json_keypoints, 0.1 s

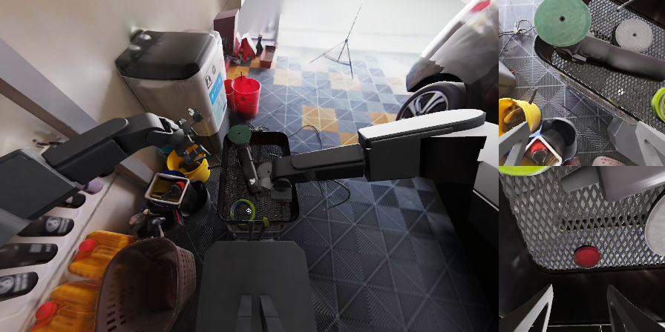R 422 -85 95, -2 -13 -99, 100 -10 -1, 51. L 557 199 213, 32 -47 -82, -84 -54 -1, 99. Base. Camera 218 25 656, 50 1 -87, 0 -100 -1
{"right": {"points": [424.9, -69.9, 213.6, 387.0, -82.0, 94.9, 457.7, -88.8, 94.3]}, "left": {"points": [518.9, 256.0, 312.0, 506.9, 166.6, 212.9, 606.7, 231.4, 213.8]}, "base": [0.0, 0.0, 0.000]}

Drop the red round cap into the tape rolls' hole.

{"right": {"points": [427.2, -83.0, 204.5, 388.2, -96.7, 86.1, 460.4, -104.5, 85.5]}, "left": {"points": [518.8, 255.8, 312.0, 506.4, 166.1, 213.0, 607.0, 231.4, 213.8]}}
